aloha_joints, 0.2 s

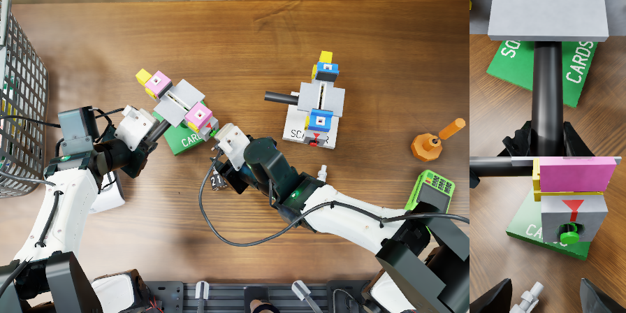R joints 46 95 40 20 -2 -2, 298 65 96, 55 62 -56, 75 -66 1, 51. L joints 12 81 43 -25 30 43, 322 229 95, 50 -42 -76, -64 -77 0, 20. Camera 30 32 906, 30 1 -95, 0 -100 -1
[0.206, 1.409, 0.743, -0.429, 0.532, 0.752, 0.20, 0.803, 1.652, 0.705, 0.345, -0.032, -0.032, 0.50]

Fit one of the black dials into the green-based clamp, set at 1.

[0.186, 1.384, 0.724, -0.412, 0.503, 0.694, 0.13, 0.972, 1.655, 0.658, 0.353, 0.306, 0.219, 0.82]
